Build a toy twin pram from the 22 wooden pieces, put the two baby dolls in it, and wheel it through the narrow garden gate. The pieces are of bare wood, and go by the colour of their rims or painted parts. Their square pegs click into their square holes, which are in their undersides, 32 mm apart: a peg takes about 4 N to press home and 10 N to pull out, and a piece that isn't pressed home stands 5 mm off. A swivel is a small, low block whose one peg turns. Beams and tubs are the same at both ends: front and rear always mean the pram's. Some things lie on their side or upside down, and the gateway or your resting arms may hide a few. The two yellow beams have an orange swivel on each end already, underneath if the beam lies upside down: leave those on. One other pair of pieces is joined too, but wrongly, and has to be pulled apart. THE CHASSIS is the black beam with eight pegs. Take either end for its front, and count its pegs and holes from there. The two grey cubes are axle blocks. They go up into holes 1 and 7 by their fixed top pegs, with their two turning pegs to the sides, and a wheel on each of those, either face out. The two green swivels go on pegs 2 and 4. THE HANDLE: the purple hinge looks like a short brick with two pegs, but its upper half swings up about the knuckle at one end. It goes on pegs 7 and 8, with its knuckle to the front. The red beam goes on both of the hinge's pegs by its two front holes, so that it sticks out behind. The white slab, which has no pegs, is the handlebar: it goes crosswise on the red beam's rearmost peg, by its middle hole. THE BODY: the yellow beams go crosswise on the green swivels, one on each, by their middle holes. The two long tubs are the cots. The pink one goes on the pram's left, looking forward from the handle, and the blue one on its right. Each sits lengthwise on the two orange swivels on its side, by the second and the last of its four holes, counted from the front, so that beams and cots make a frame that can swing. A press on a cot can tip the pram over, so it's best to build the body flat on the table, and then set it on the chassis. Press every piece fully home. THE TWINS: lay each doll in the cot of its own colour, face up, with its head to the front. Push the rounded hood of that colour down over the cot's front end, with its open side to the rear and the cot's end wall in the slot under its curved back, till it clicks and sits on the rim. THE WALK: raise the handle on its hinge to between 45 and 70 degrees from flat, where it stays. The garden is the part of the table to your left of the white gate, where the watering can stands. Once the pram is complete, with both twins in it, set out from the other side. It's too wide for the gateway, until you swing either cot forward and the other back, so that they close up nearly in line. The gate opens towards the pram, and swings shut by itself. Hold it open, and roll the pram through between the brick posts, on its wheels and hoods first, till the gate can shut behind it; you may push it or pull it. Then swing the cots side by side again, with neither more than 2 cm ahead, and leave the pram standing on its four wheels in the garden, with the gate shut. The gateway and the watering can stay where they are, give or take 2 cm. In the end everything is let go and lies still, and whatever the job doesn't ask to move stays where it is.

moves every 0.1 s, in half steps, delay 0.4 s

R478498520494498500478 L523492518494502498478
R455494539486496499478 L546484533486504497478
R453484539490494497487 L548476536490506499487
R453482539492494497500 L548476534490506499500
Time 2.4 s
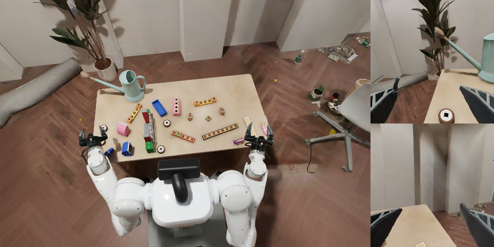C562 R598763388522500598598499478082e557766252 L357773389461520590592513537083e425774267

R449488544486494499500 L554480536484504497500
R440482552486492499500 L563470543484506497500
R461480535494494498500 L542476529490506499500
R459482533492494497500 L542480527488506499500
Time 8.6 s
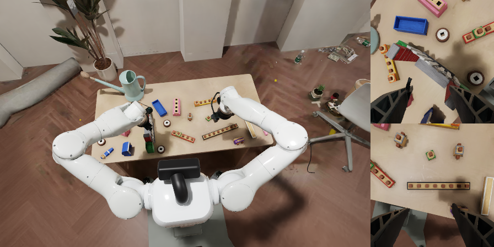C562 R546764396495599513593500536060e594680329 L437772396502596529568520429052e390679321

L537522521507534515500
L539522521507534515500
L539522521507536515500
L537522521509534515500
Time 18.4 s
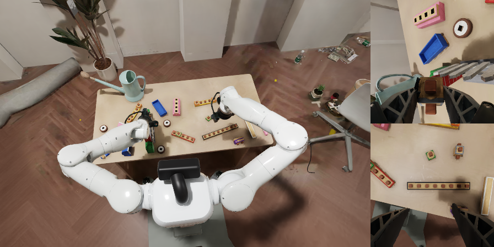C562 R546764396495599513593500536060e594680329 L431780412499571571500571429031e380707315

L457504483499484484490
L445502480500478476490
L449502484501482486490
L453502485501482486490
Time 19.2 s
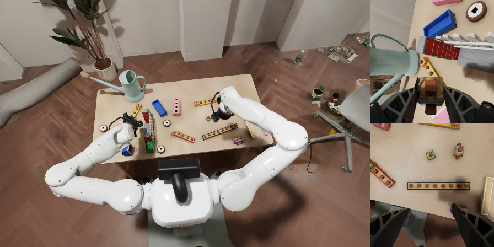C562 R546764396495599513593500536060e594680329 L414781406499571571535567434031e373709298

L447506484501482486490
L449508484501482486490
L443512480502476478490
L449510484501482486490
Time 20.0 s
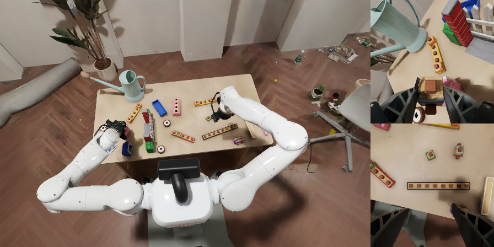C562 R546764396495599513593500536060e594680329 L393783400497570571567554449031e372709284

L443522480502476478490
L449520482501482486490
L451522480499482486490
L447528480500478478490
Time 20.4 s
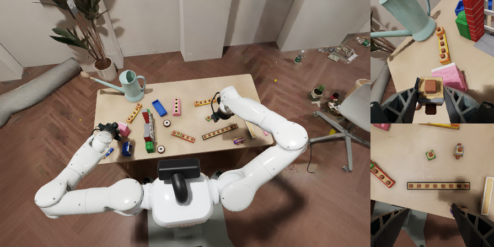C562 R546764396495599513593500536060e594680329 L386785397498570571579544459031e372708280

L453524481499482486490
L455526481499482486490
L447532480502478478490
L453528481499482486490
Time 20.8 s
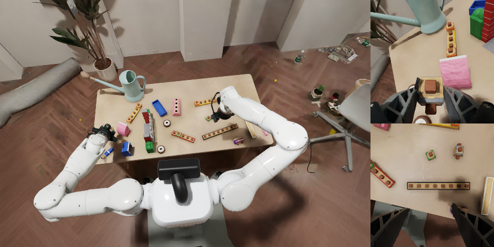C562 R546764396495599513593500536060e594680329 L375789394497570571590533472031e372708278

L453530483499482486490
L451532484499478480490
L455530483499484486490
L466526496499486488490
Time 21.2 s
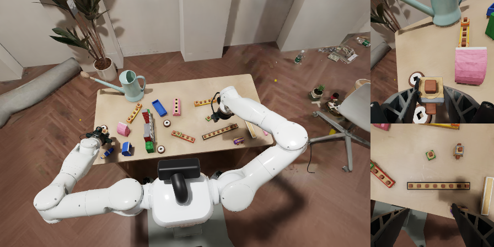C562 R546764396495599513593500536060e594680329 L368793391496570571596523483031e372708277

L470530502499484484490
L468530504499484486490
L478522498499490492490
L491516507500494496490
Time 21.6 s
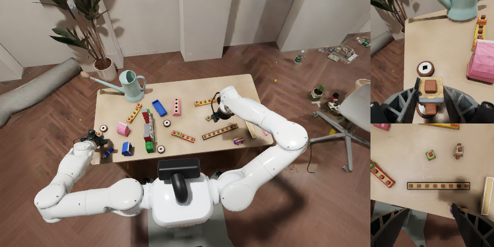C562 R546764396495599513593500536060e594680329 L359798389495570571599510497031e372709278

L497514512
L499514514498498498490
L497512510
L499512510498498498490
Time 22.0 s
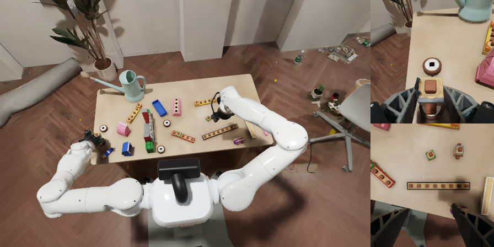C562 R546764396495599513593500536060e594680329 L354802391494570571600503505031e372710283

L499512508500498496490
L497512510
L498510504
L500506500e500510498
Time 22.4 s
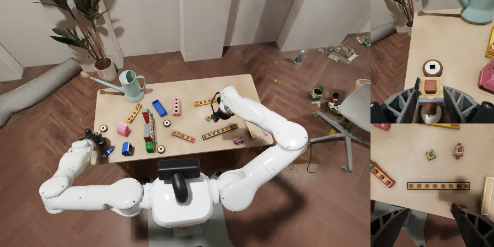C562 R546764396495599513593500536060e594680329 L354804394494570571600501507031e372711286

L500504498e500508494
hold
L496498498
L496502496
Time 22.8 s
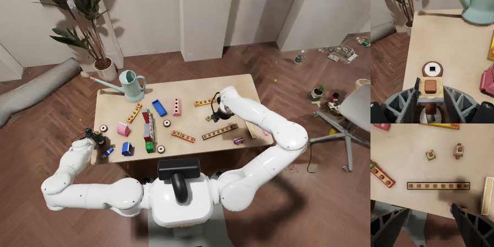C562 R546764396495599513593500536060e594680329 L354806395495570571600500507031e372711288

L498502496
hold
hold
hold
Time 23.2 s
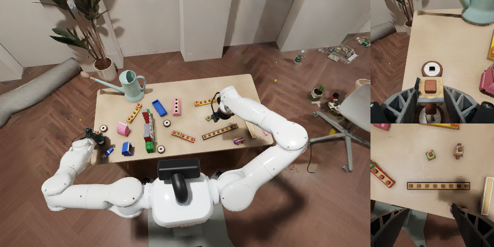C562 R546764396495599513593500536060e594680329 L354805395495570571600500507031e372712288

hold
L500502506500498500490
L501504512
L501504514
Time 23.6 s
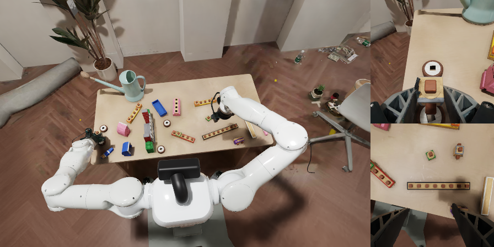C562 R546764396495599513593500536060e594680329 L354806395495570571600500507031e372712288

L499504514
L499504514
L501504514
L501504514
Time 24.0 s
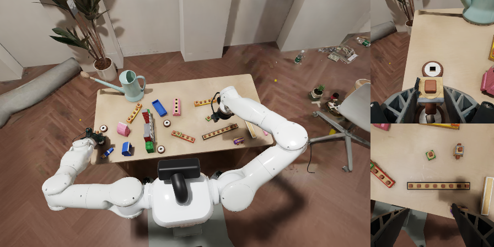C562 R546764396495599513593500536060e594680329 L354806397495570571600500508031e372713289

L499504516
L501504514
L499504514
L501506516
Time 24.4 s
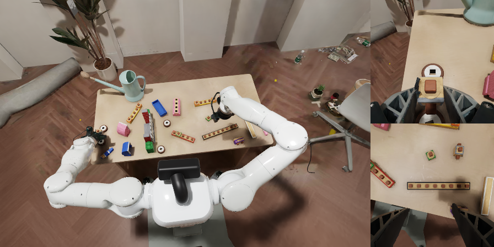C562 R546764396495599513593500536060e594680329 L354807399494570571600500508031e373714291

L501504514
L501504514
L499504514
L501504514
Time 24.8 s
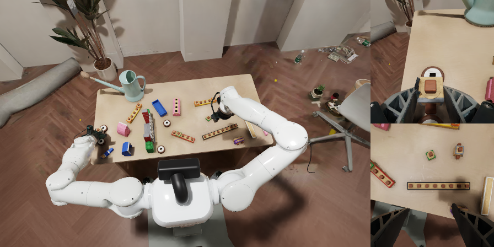C562 R546764396495599513593500536060e594680329 L353808402494570571600500508031e373715294

L501504514
L501506516
L501504514
L499504514
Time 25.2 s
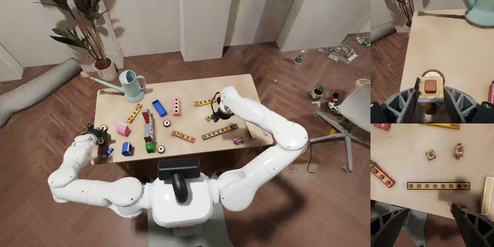C562 R546764396495599513593500536060e594680329 L353808404494570571600500508031e374716296

L499504516
L501504514
L501504514
L499504514
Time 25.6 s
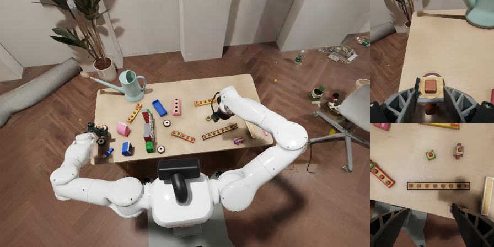C562 R546764396495599513593500536060e594680329 L353809406494570571600500508031e374717299

L501504514
L499504514
L501506516
L501504514
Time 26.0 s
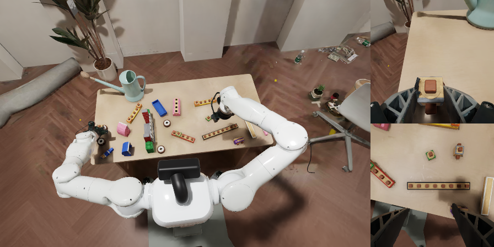C562 R546764396495599513593500536060e594680329 L353810409494570571600500508031e375718301

L501504508
L500504504
L502504502
L502504502
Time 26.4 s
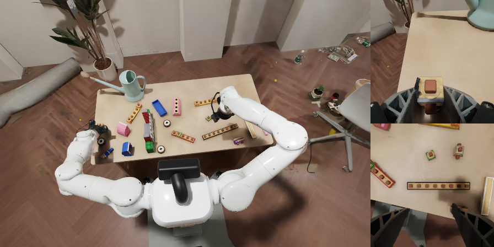C562 R546764396495599513593500536060e594680329 L353811412494570571600500508031e376719304

L502504502
L502504502
L502504502
L502504502
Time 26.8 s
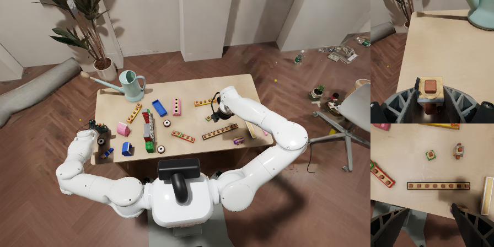C562 R546764396495599513593500536060e594680329 L353811412494570571600500508031e376720305

L502504500
L502504500
L502506500
L502506502
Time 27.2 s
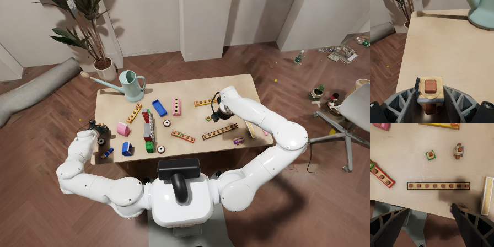C562 R546764396495599513593500536060e594680329 L353812412494570571600500508031e376720305

L502506500
L502508500
L500508500
L502506500
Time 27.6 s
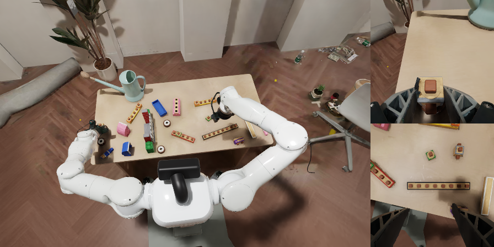C562 R546764396495599513593500536060e594680329 L353812412494570571600500508031e377720305

L502504500
hold
hold
hold
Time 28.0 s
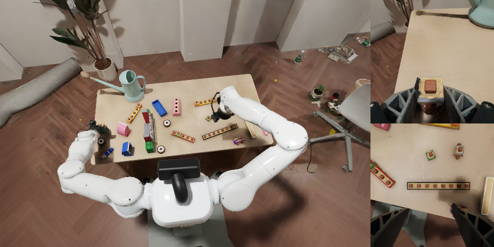C562 R546764396495599513593500536060e594680329 L353813412494570571600500508031e377721306

L502504500
L500504500
L500506498
L500508496
L500510496
L500512496
L500512496
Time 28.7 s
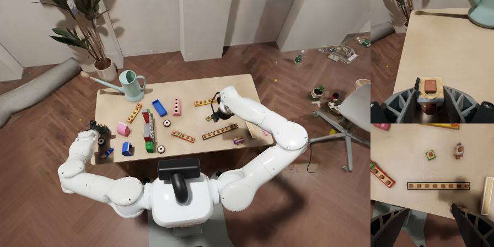C562 R546764396495599513593500536060e594680329 L353814413494570571600500508031e377721306

L500512496
L500510494
L503512492
L503514490
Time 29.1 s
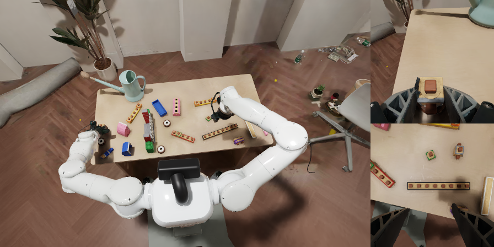C562 R546764396495599513593500536060e594680329 L353815412494570572600500508031e377721306

L500500500500500500490
hold
hold
hold
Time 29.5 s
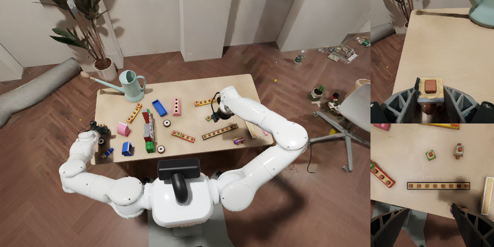C562 R546764396495599513593500536060e594680329 L353815413494569572600500508031e377722306

L500502498500500500516
L500502498500500500516
L500502498500500500514
hold
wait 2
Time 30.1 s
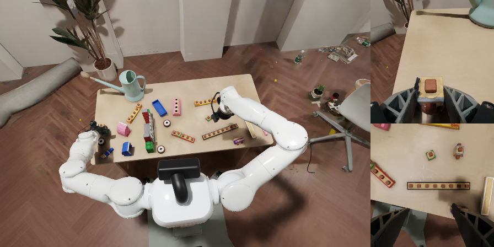C562 R546764396495599513593500536060e594680329 L353815412494569572600500508044e377722306

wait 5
L500466500
L500432500
L499420488500492500500
L504432468500484498500
L510472449498484498500
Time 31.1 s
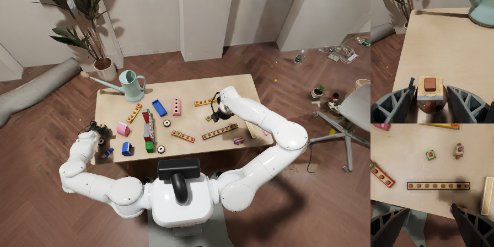C562 R546764396495599513593500536060e594680329 L353814412494569572600500508046e377721305

L510504439498486498500
L511524435498486498500
L507530434498486500500
L508530444498488500500
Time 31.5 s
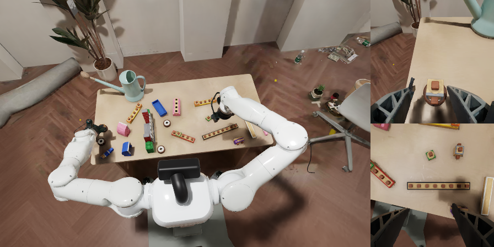C562 R546764396495599513593500536060e594680329 L352802406487570570598500518046e373714295

L505526454498490500500
L505520464500492500500
L504514476
L503518488498496498526
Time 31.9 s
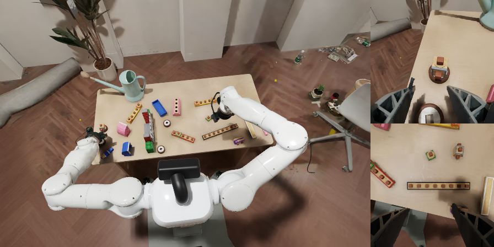C562 R546764396495599513593500536060e594680329 L353806393480571568596500528046e372712288

L500520496498496500526
L500520500500498500516
L502518500
L500518500500498500500
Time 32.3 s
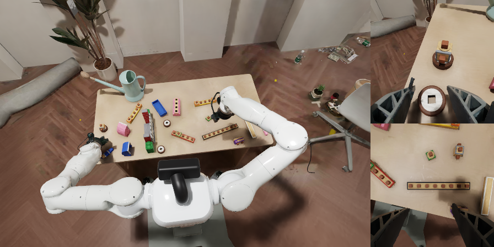C562 R546764396495599513593500536060e594680329 L353810388477571567595500532056e372712286

L502518500
L500516500500498500500
L500512500
L500506500
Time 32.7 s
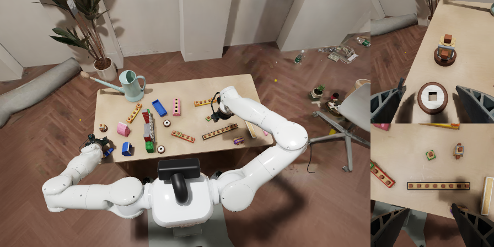C562 R546764396495599513593500536060e594680329 L353813388476571567594500534072e372713288

hold
hold
hold
L500512500500498500500
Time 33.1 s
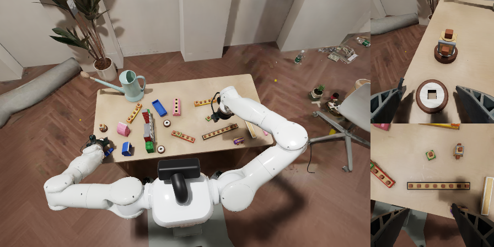C562 R546764396495599513593500536060e594680329 L353815388476571567594500535072e372714289

L502520500
L504522500
L500518500500498500500
L502516500
L502516500
L500516500
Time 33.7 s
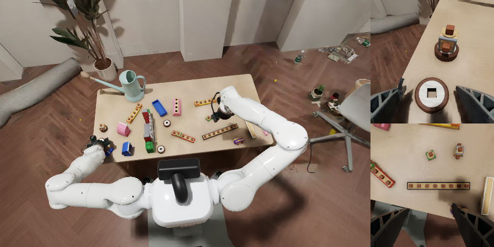C562 R546764396495599513593500536060e594680329 L353818388475570566593500536072e373715291

L500514500
L500508500498500500460
L502502502500500500460
L502500502500500500460
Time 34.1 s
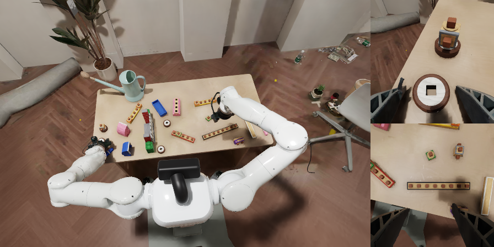C562 R546764396495599513593500536060e594680329 L354821388474570566593500536072e373716292

L502500502500500500460
L502500502500500500460
L502498502500500500460
hold
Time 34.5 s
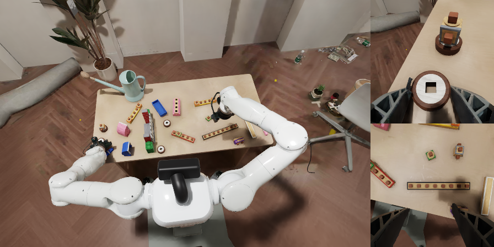C562 R546764396495599513593500536060e594680329 L353822388474571566593500537051e373717293

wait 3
L500466500500506500490
L500432498500512500490
L499402488500520500490
L506392476500526500490
L503398484502526500490
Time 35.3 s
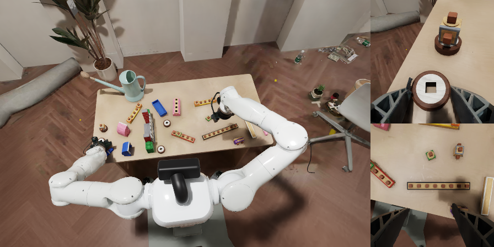C562 R546764396495599513593500536060e594680329 L354822388475571566593500536051e373716291

L504412496504526498490
L501454512504516500490
L493488518
L501508518500504500490
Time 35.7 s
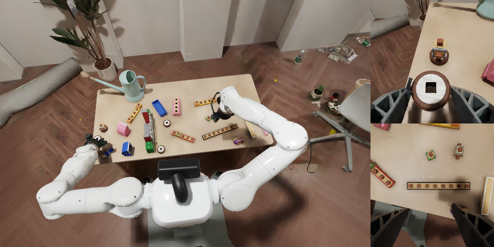C562 R546764396495599513593500536060e594680329 L355804385485572568598501521051e372709280

L499508516
L497506514
L497508514
L497508514500502500490
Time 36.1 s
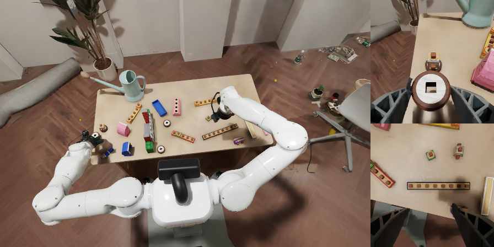C562 R546764396495599513593500536060e594680329 L355796387493571570599500511051e372707276

L499506510
L500504504
hold
hold
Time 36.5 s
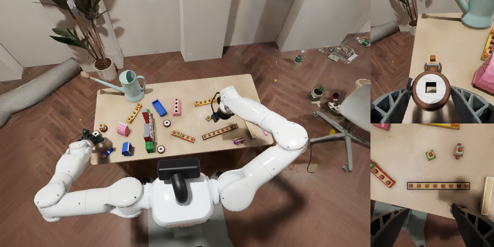C562 R546764396495599513593500536060e594680329 L355797390493571570600500510051e372708278

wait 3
L500502504
L499504510
L499504512
L499504512
L499504512
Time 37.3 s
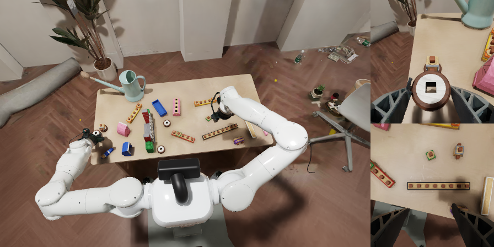C562 R546764396495599513593500536060e594680329 L355798391493571570600500509051e372709280

L499504510
L499504512
L499504514
L499504512
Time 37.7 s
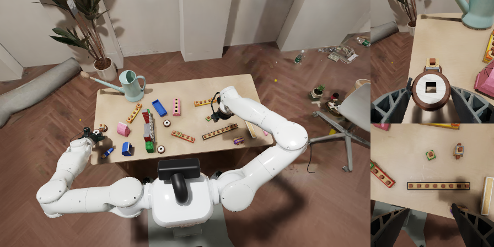C562 R546764396495599513593500536060e594680329 L354798393493571570600501509051e372709282

L499502512
L499502512
L499502512
L499502512
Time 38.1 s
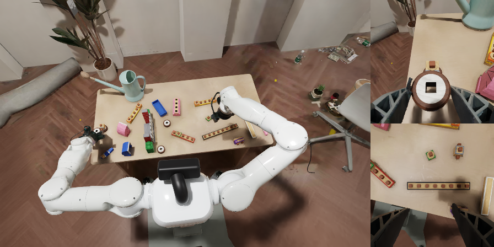C562 R546764396495599513593500536060e594680329 L354799396493571570600501509051e372710285

L499502514
L499502512
L499502512
L499502514
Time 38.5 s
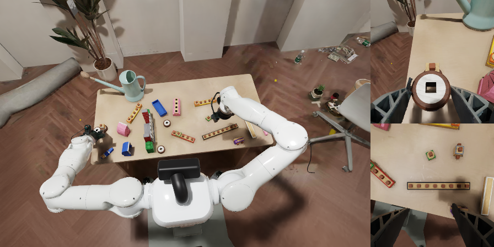C562 R546764396495599513593500536060e594680329 L354800398493571570600501509051e372711287

L501502514
L499502514
L499502514
L499502512
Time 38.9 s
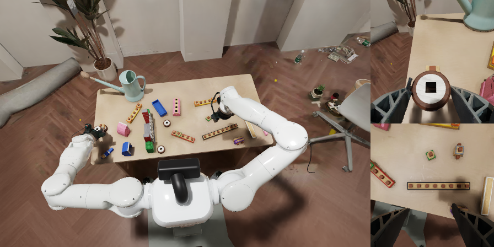C562 R546764396495599513593500536060e594680329 L354801400493571570600501509051e372712289

L499502512
L499502514
L499502512
L499502512
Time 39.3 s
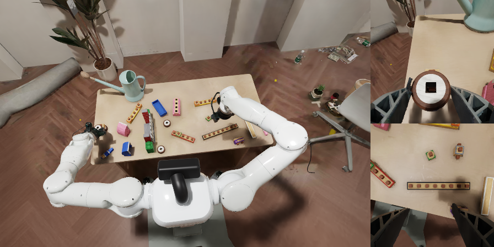C562 R546764396495599513593500536060e594680329 L354802402493571570600501509051e373713292

L499502514
L499502512
L499502512
L499504514
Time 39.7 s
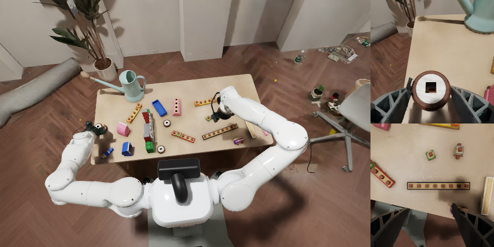C562 R546764396495599513593500536060e594680329 L353802405493571570600501509051e373714294

L501504512
L499502512
L499502512
L499502512
